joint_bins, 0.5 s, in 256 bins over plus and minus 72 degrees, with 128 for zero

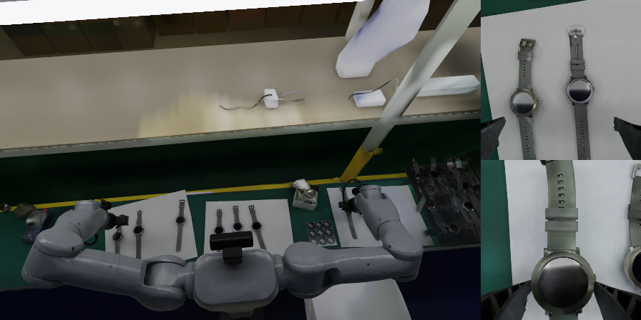R joints -33 1 -2 -82 91 43 5, 319 -547 68, 22 -2 -97, -11 -99 -1, 45. L joints 104 37 -54 -103 -115 26 -12, 301 492 170, 21 0 -98, 0 -100 0, 82. Camera -142 -18 1339, 52 -3 -85, -9 -100 -2

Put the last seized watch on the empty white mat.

123 121 124 135 130 119 129 203 128 128 128 128 128 128 128 255
